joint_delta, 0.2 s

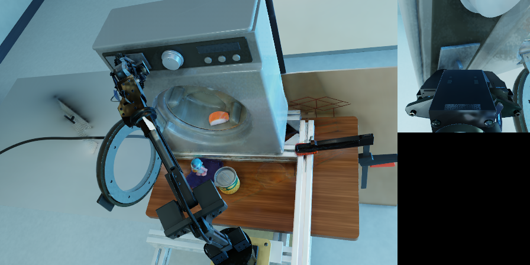R joints 37 -14 -4 0 45 90, 293 222 429, 70 53 -48, -38 -28 -88, 48. Camera -198 -252 919, 50 40 -76, 23 -92 -33

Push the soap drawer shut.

R499465521496508501502
